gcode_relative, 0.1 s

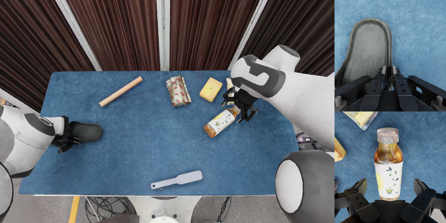R 541 -253 97, -24 28 -93, -76 -65 0, 82. L 396 409 42, 5 -27 -96, -98 -20 1, 9. Camera 199 -8 883, 39 3 -92, 6 -100 -1

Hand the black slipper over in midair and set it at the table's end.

T1 G91 G1 X0.0 Y0.0 Z0.0 A0.0 B0.0 C0.0 S81.8
T2 G91 G1 X0.0 Y0.0 Z0.0 A0.0 B0.0 C0.0 S3.5
